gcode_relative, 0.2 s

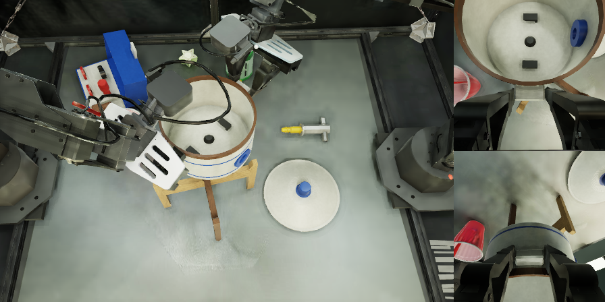R 81 -55 236, -34 31 -89, -70 -71 2, 34. L -56 78 241, 34 -32 -89, -69 -73 0, 34. Camera -317 -14 778, 44 -1 -90, -3 -100 0

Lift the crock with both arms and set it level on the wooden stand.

T1 G91 G1 X-15.7 Y6.4 Z-2.6 A0.0 B0.1 C3.1 S19.8
T2 G91 G1 X-22.8 Y-1.4 Z-3.1 A0.3 B0.1 C2.9 S20.4
